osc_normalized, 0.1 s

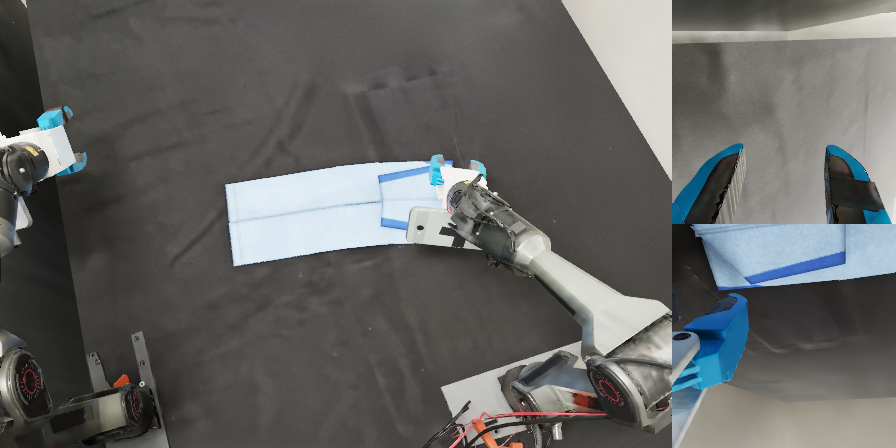R 384 -249 56, 56 -8 -82, 18 98 3, 47. L 440 402 141, 58 12 -81, 80 14 59, 56. Camera -23 -18 952, 33 -1 -94, -6 -100 -1

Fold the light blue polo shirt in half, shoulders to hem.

[0.007, -0.003, -0.016, -0.014, 0.000, -0.008, 0.31, 0.000, 0.000, 0.000, 0.000, 0.000, 0.000, 0.15]
